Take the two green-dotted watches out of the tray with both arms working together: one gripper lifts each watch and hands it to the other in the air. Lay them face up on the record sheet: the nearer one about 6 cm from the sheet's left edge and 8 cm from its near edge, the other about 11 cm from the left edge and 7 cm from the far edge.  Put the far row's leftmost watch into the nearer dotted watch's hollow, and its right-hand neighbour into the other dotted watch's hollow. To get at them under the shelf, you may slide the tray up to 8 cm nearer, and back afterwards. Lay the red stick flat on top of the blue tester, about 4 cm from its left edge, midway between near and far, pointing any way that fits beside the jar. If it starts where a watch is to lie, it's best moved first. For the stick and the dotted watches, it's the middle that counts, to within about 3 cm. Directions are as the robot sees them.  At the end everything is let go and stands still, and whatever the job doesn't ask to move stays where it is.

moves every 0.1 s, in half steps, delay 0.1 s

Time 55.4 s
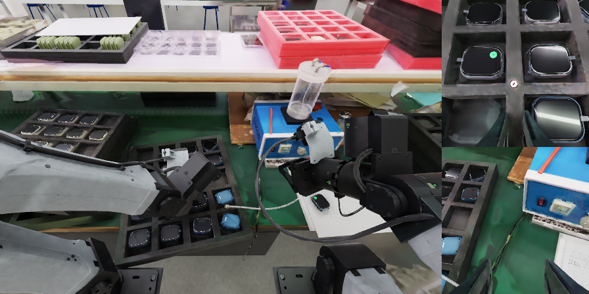C547 R543590326469566569592501540048 L474621332483572567597503522015

R493476539513518499500 L501492506
R493470536516514501500 L501494506
R493466536516512501500 L501494506
R491464535518510502500 L501494506
R489462534518508502500 L501494506
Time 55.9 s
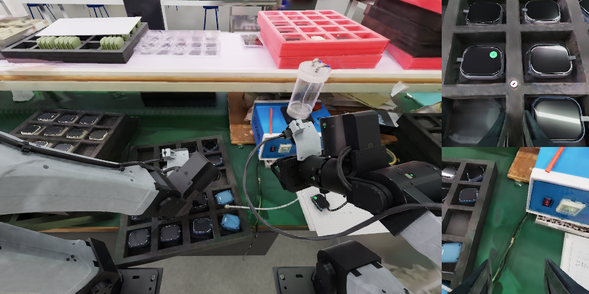C547 R540592328473568568593501536048 L474620332483572567598503522015

R488460533518508502500 L501494506
R493458532519506503500 L501494506
R496458528519506503500 L501494506
R498460528519506503500 L501494506
R499462526518506502500 L501494506
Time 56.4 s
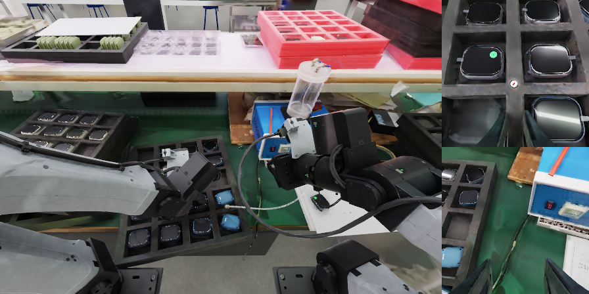C547 R538592329474568568594501535048 L474620332483572567598503522015

R498462525517504504500 L501494506
R498462525517504504500 L499496504
R497466522515502503500 L499496504
R499478516511502502500 L499496504
R500490507506500502500 L499496504
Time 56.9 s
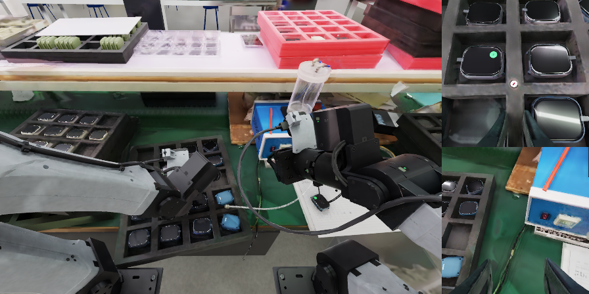C547 R538588332475564573594500533048 L474620332483572567598503522015

L499496504
L501496506
L499496504
R499504497 L499496504
R499504497 L499496504
R499504497 L499496504
R499504497 L499496504
R499504497 L499496504
R501504498 L502496504
R501506498 L502496504
R501506498 L502496504502498501514
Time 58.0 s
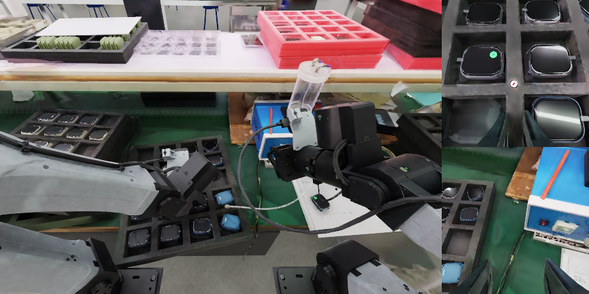C547 R538587333474562574594500533048 L474620332483572567598503522015

R499504497 L499496504502498501510
R499506497 L503498502501498498505
R499504497 L507512493494500494500
R499504497 L507516490491502492500
R501504498 L507516490491502492500
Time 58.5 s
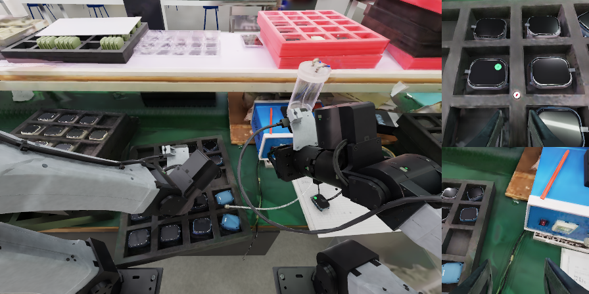C547 R538587333474562574594500533048 L473618334479568570597505523025

R501504498 L507514490493502493500
R501504498 L506484487493502496500
R499504497 L502456487495502497500
R499504497 L498450492489512502500
R501504498 L497458498484522506500
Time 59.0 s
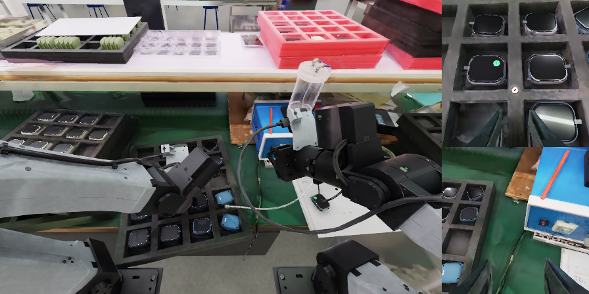C547 R538587333474562574594500533048 L474615333483570569598502522025

R501504498 L489486498474534517500
R501504498 L484504499468542522500
L488506499468548522500
L496500502471552519500
L499496504472554517500
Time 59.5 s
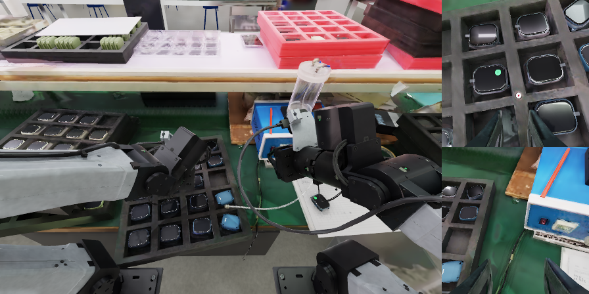C547 R538587333474562574594500533048 L472612334489579561599510504025

L501494506471556514500
L501494506471556514500
L502498504470556516500
L501506498469556518500
L499508497467556517500
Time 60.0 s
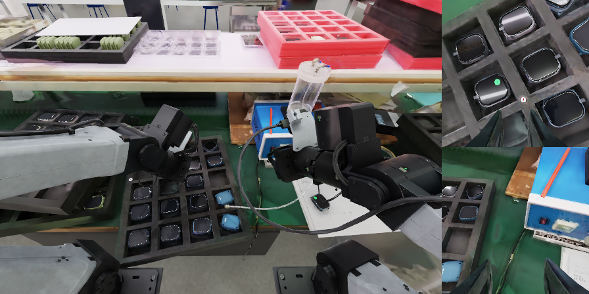C547 R538587333474562574594500533048 L470610337498587550595516475025

L495506497467556517500
L497504498467554517500
L497504498468554515500
L494504494468554515500
L492504494467554514500
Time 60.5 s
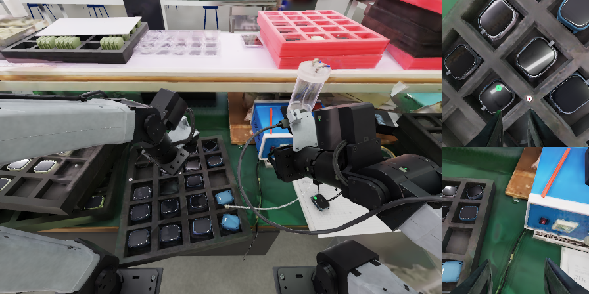C547 R538587333474562574594500533048 L469609340501594534582519446025

L491504492467554514500
L491504492467552514500
L489504491467552514500
L488504489464552514500
L488504489464550514500
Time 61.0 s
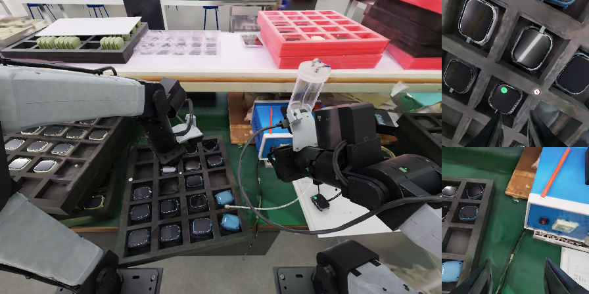C547 R538587333474562574594500533048 L467609343498599517559514420025

L487504487462550513500
L486502486462550513500
L483502486462550513500
L479502484462548513500
L480514479469538511500
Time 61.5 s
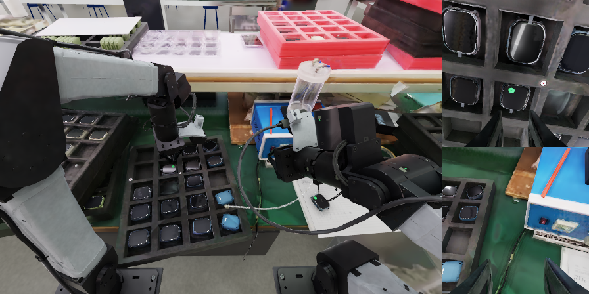C547 R538587333474562574594500533048 L467608346494600503535505407025

L482524476474526509500
L485530476479518506500
L487526479482512505500
L489526481486508503500
L491528482488504504500
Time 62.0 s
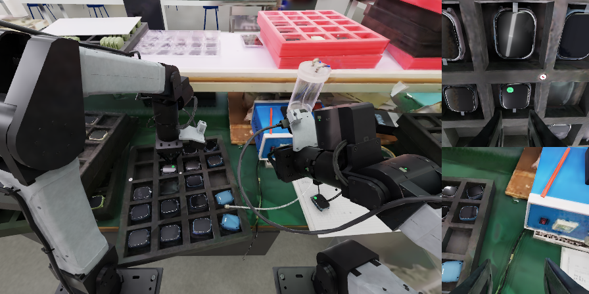C547 R538587333474562574594500533048 L465611346490599496522499402025

L491532482489502502500
L491534482489502502500
L493532481489502502500
L492526483489502502500
L492520483490502501500
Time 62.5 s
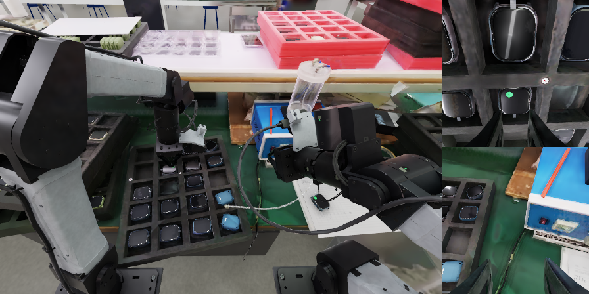C547 R538587332474562574594500533048 L465613346489599496521499402025

L493518481488502499500
L493518481487502501500
L493516481487500501500
L493514481490500501500
L495508482491500499500
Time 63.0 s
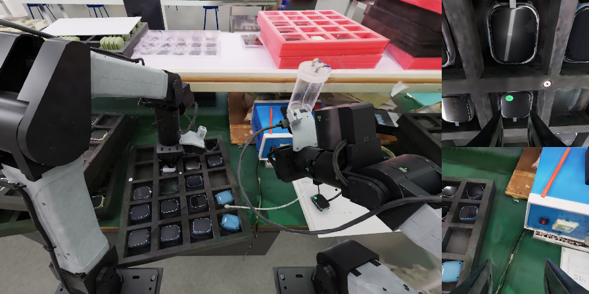C547 R538587332474562574594500533048 L465615346488599495521497402025

L499502487494500498500
L502498494
L502498497
hold
hold
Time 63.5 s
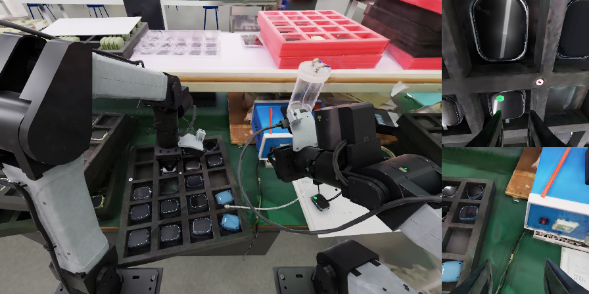C547 R538587332474562574594500533048 L464616344489599491521494402025

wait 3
L497506501
L494510501
L493516500
L494514501
L498516503
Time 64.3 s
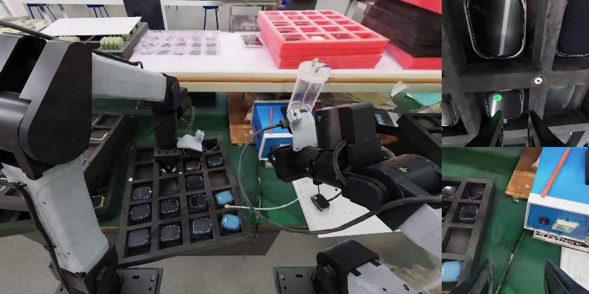C547 R538587332474562574594500533048 L463617343489599490521493403025

L501518506
L501522506
L502520504
L501514506
L501510506
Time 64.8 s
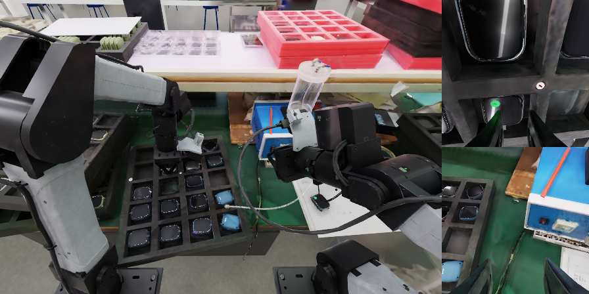C547 R538587332474562574594500533048 L463619343489599490521493402025

L501508506
L502508504
L502508504
L501506503
L501504503
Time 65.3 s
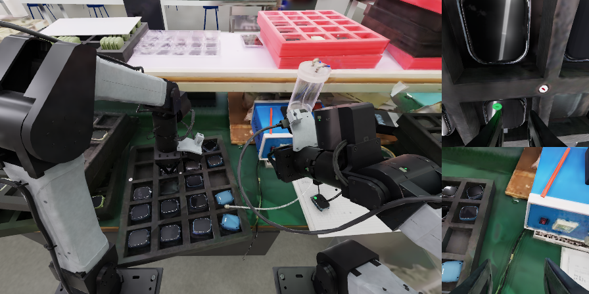C547 R538587332474562574594500533048 L463620343489599491521494402025

hold
hold
L500502500502500501520
L500502500502500501520
L499502502502500501512
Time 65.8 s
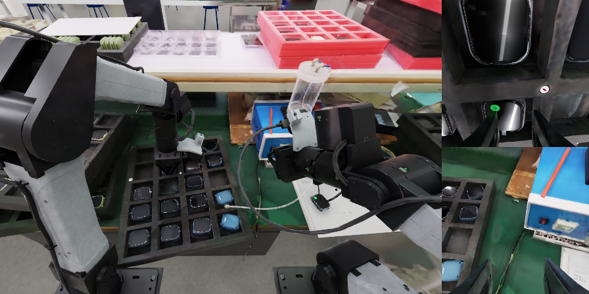C547 R538587332474562574594500533048 L463620344489599493521495402038

L501502488
L501500488494500501500
L501500488
L499502487490500501500
L499504487487500498500
L500504486482500498500
L502504482481500497500
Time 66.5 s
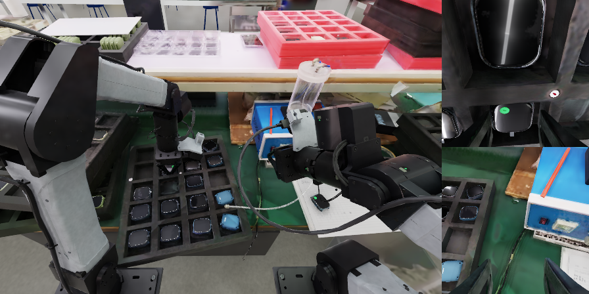C547 R538587332474562574594500533048 L463621345489599493521495402044

L502502482482502498500
L502502482483502496500
L502504482486502496500
L502508482488502497500
L500506486489502498500
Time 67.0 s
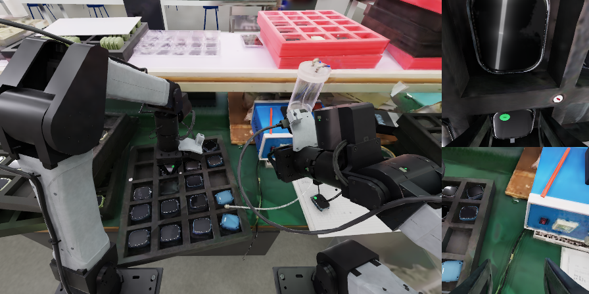C547 R538587332474562574594500533047 L463622345489599488521490403044

L501506488489502498500
L499504494499502509500
L497500501507502519500
L494500501508502520500
L493500503513502528500
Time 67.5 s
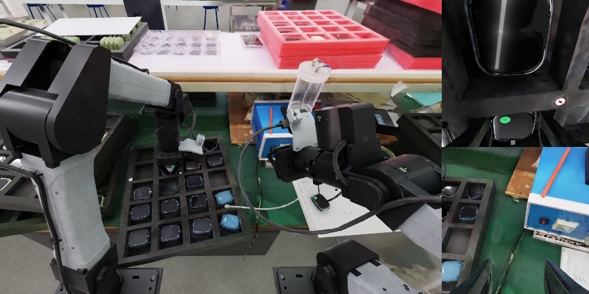C547 R538587332474562574594500533047 L463622345487598488521491403044

L495500504516500530500
L495500504514500526500
L496500502509498516500
L497502501507498507500
L497502501505498503500
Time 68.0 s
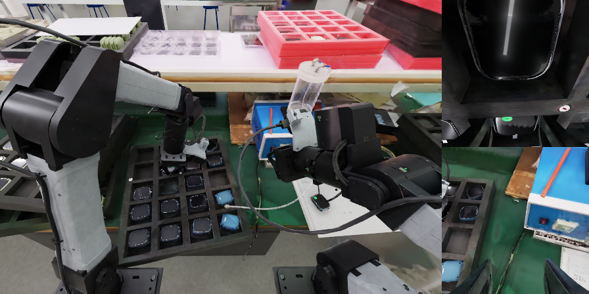C547 R538587332474562574594500533047 L463622345474596493520499402044

R500500500500500500509 L497502501505498503494
R500500500500500500509 L497502501505498503494
R500500500500500500505 L499500502505498503488
L499496504503500502488
L501494503503500502488
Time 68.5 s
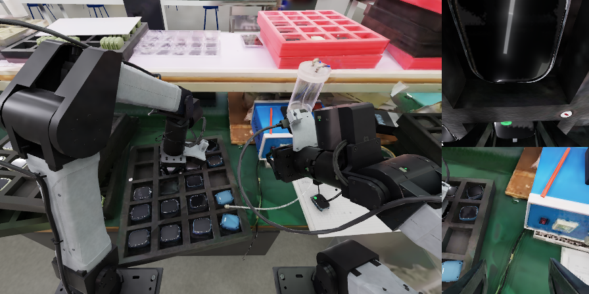C547 R538587332474562574594500533056 L462623345472596494521500402037

L500500500500500500494
L500500500500500500494
L500500500500500500494
L500500500500500500504
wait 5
L501484503
R500498500501502498500 L503470507
L503454507
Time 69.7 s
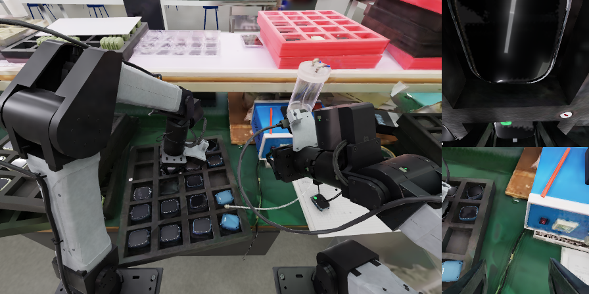C547 R538587332474562574594500533056 L462623345472596494521500402037

L503438507
L503430509
L506424513505500496500
L514432514508486496500
L523444513511470495500
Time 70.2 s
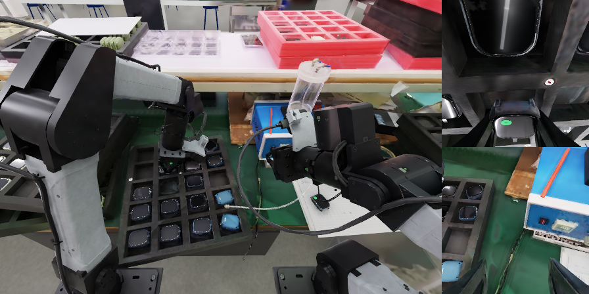C547 R538587332475562574594499533056 L462616344470595490521497402037

L529454510509456497500
L533462508508450496500
L535468509505446496500
L533478508502444497500
L534484503501442498500
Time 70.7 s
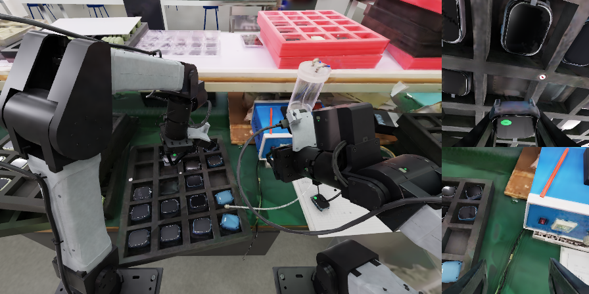C547 R538587332475562574595499532056 L466609345474596488545501411037

L534482503501442498500
L534480503501442498500
L534478506501442498500
L535480504501442498500
L535480504501442498500
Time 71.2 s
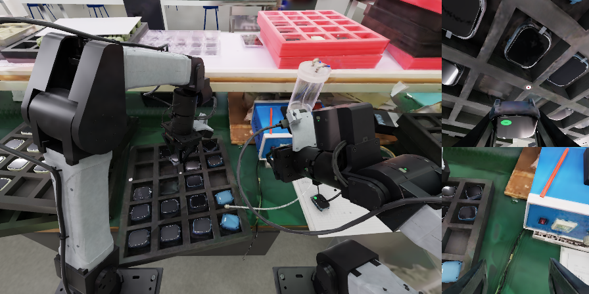C547 R538587332475562574595499532056 L472607345479596480572501431037

L534480503501442498500
L535480504501442498500
L534480506501442498500
L536480507501442498500
R469504499503500502500 L534482506501446498500
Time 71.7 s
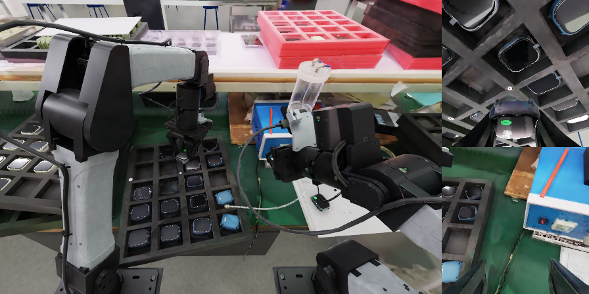C547 R538587332475562574595499532056 L477605345486596474591502459037

R442508497505500503500 L532484507501450498500
R428512500508502503500 L527486506501456498500
R432518508509510504500 L528486509501458498500
R436516513511516505500 L528484509501460498500
R440510515513516506500 L528484509501462498500
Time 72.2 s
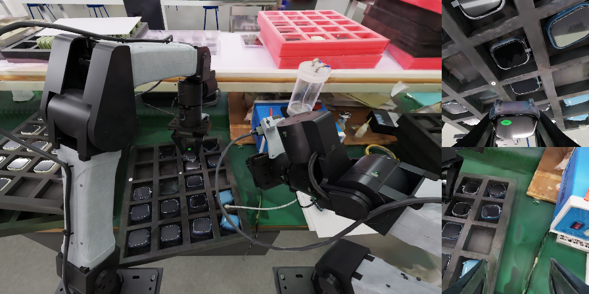C547 R524590329470562572592498540056 L481603344493596471599503486037

R437504518516518508500 L528484509502460497500
R435502519515518510500 L529484510504458498500
R437500518515516510500 L527486511504462498500
R440494522514514512500 L529482514504462498500
R445484528516514513500 L528480516505464496500
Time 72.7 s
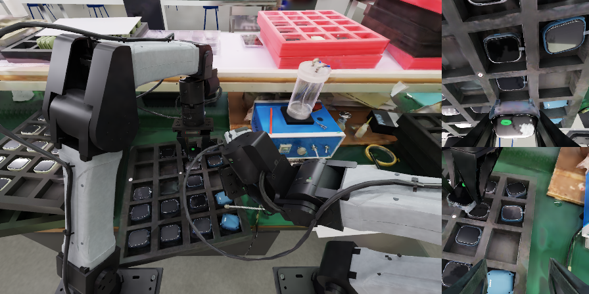C547 R510596329473561574592495538056 L485602343499595470600504509037

R448480528514512514500 L528480516505464496500
R460478524513510513500 L523484513504472498500
R467480521509508511500 L520488513505480496500
R471482522509508508500 L516492516507486497500
R471486519507506507500 L515494517508488496500
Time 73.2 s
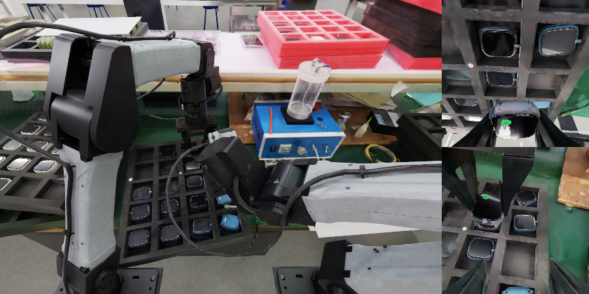C547 R501597331473558577594497535056 L488601343503595470597505526037

R474490517507506507500 L515496517508490496500
R477490516506506506500 L513498516508492496500
R477490516506504506500 L512498515506494494500
R477490516507504504500 L511500512505494496500
R481490514507504504500 L511498512505494496500
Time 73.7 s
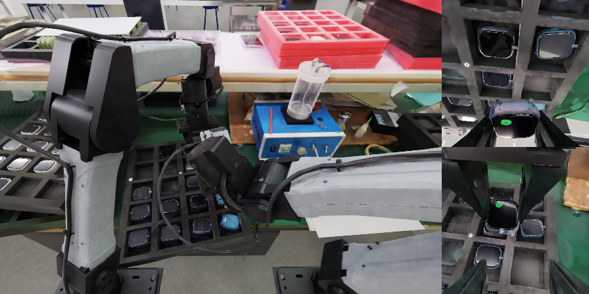C547 R497598332473557578594497534056 L488601344505595471595505530037

R487490513505504503500 L508498513505496496500
R491488511505504503500 L509498511505498496500
R493488510505504503500 L508498513505500496500
R496490509505504503500 L508496513505500496500
R496490509505504503500 L508496510505500496500
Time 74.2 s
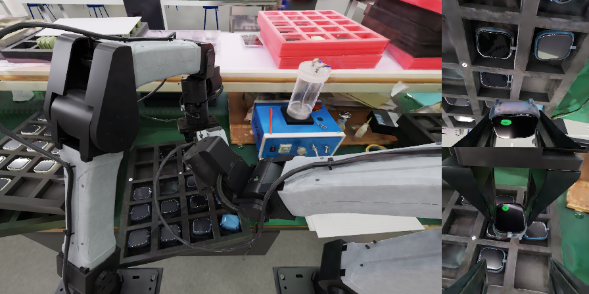C547 R496598333473556578594497534056 L489601344505596471595504532037

R496492509505504503500 L506496509
R496494507 L504496508
R498496503 L503496507
L502496504
L502496504
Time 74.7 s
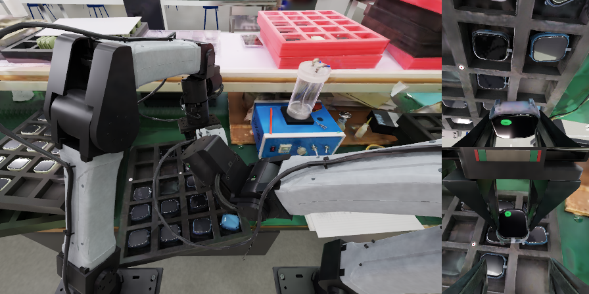C547 R495597334474554580595498532056 L490601345507596472595503532037

L501496503
hold
hold
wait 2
R494510513
R486518524497498501500
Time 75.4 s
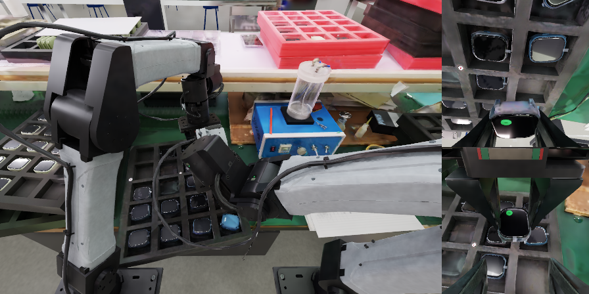C547 R495596334474554580595498532056 L490601345507596473595502532037

R482524531
R483520525
R484512521
R485508519
R487510520
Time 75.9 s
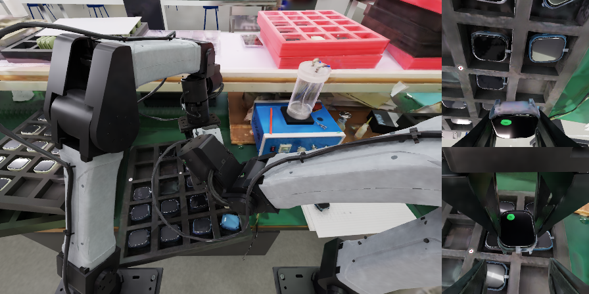C547 R493600338475555580595499531056 L490601345507596473595502532037

R491512518
R491510513
R491510513
R490510515
R491510513
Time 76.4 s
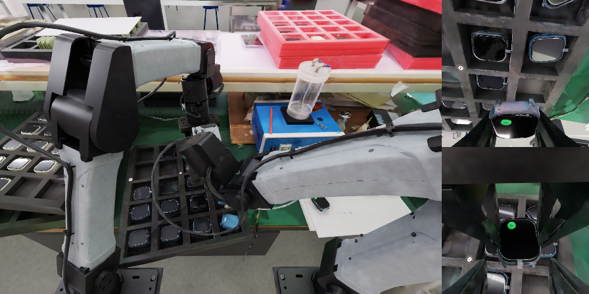C547 R492602341474554580595499531056 L490601345507596473595502532037

R494508508
R495506504
R496504502
R496506502
R498506503
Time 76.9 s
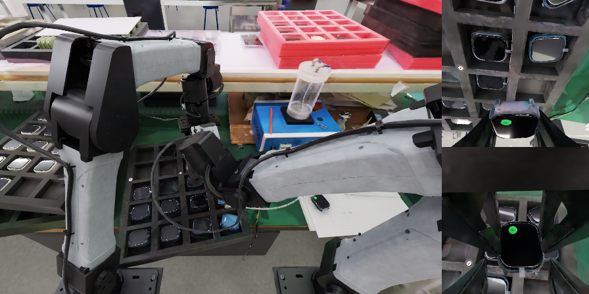C547 R491602342474554580595499532056 L490601345507596473595502532037

R499506502
R499504502
hold
hold
R500500500500500500494
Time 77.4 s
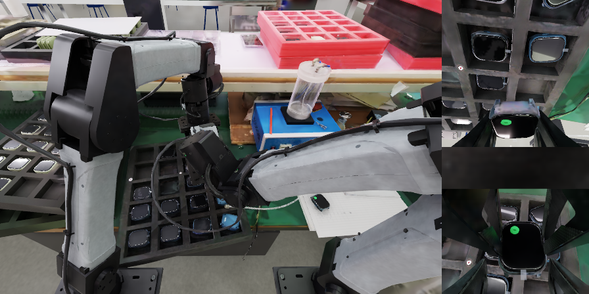C547 R491603342472555579594499534056 L490601346507596473595502532037

R500500500500500500494
R500500500500500500488
R500500500500502500488
R500500500500502500488
R498500499500500500488
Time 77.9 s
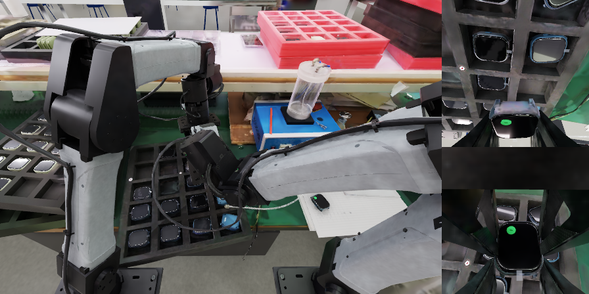C547 R491603343473555579594499533039 L489601346506596473595503532037

R498500499500500500488
R498498499500500500488
R498500499500500500494
R498498499500500500494
R498498499500500500494
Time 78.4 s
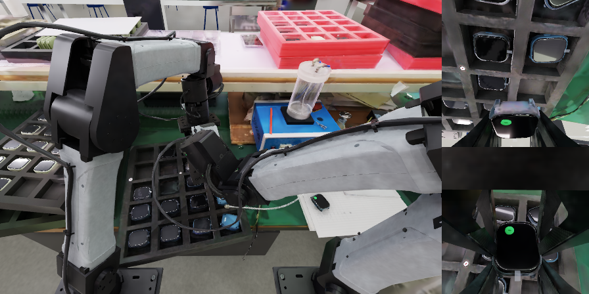C547 R491603343473555579594498533037 L489601346506596473595503532037

R498500499500500500504
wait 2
L503500499500500500514
L503500499500500500513
L502500501500500500509
R504502501
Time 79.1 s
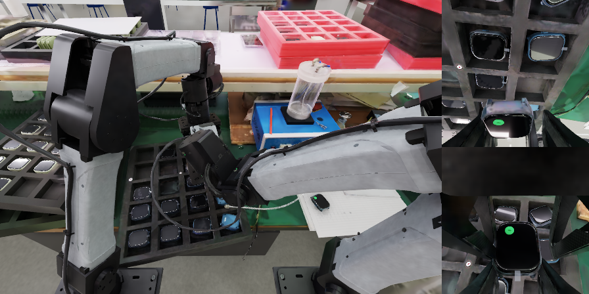C547 R491603343473555579594498533037 L490601345508596472595502532049

R504502501
R504502501
R526498479 L489484505513502506500
R547492459 L483464511524504511500
R548494457 L484464509523504508500
R566492470497500498500 L477476506519512508500
R580498484495502497500 L469496506514520507500
R600506483493500493500 L462512503509528508500
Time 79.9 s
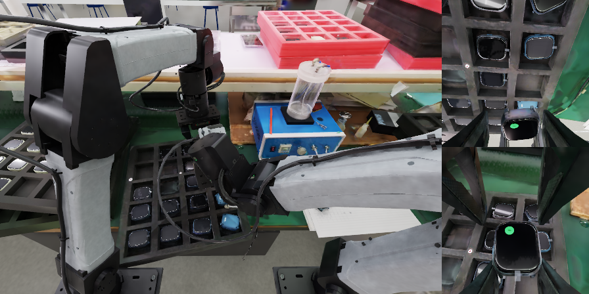C547 R496599338471553579594501534037 L489595346506598483596500529049

R577510486493498493500 L467516502507524507500
R570512482494494491500 L468512505507526504500
R573518481492492490500 L464510510508528506500
R590518476491492489500 L459510511508532506500
R570514482491494492500 L466510508507526504500
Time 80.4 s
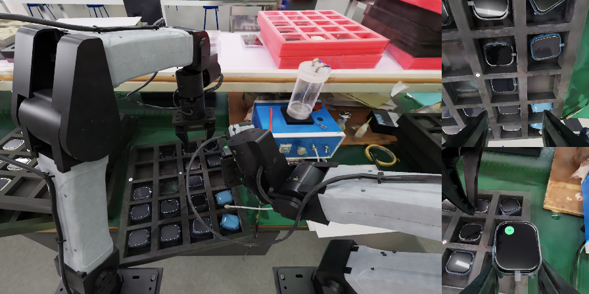C547 R512597337472554580595501532037 L486596346502599485599500513049

R562516479491490492500 L467512509505528503500
R567526475488488489500 L468514512505530503500
R586526476488488489500 L465516513505534503500
R562524476489488491500 L469514511505526503500
R551528474489484491500 L469514511505528503500
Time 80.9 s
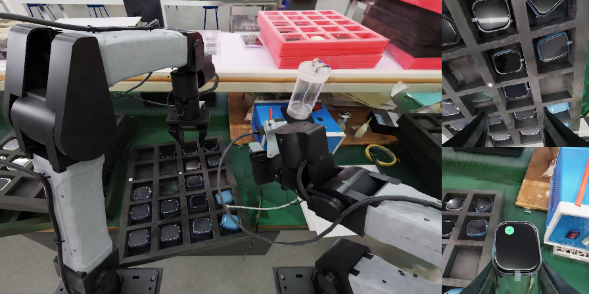C547 R529593338475554581596501529037 L482597347500599487600500496049

R552534472488482492500 L469512513506530502500
R574536475487486494500 L467514514508534503500
R550528476491486496500 L471512512505526503500
R536526476492480497500 L472512510505528503500
R536528476492476497500 L472512513505530503500
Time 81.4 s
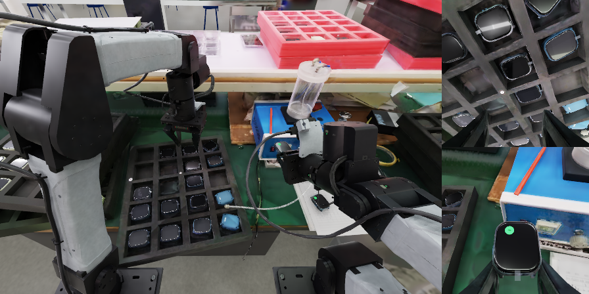C547 R545594337478555580596499527037 L479598349498599489598499480049

R564530480491482499500 L468516515505534503500
R537524481493482500500 L471514512505526503500
R524520482496476502500 L471514512505528503500
R526510486501474503500 L471514512505530503500
R557504490502482504500 L467514514506534502500
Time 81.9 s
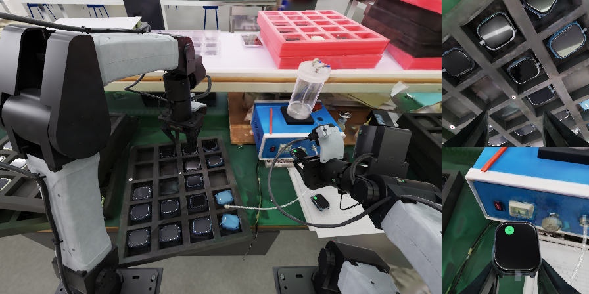C547 R558598335478560577596499528037 L476599351497600491593499463049

R533496493503480502500 L471512512506526502500
R525492495506476502500 L471512512506528502500
R529492496508476503500 L472512513506530502500
R557492494508482503500 L469514513506534502500
R536494497508484503500 L473512511503526502500
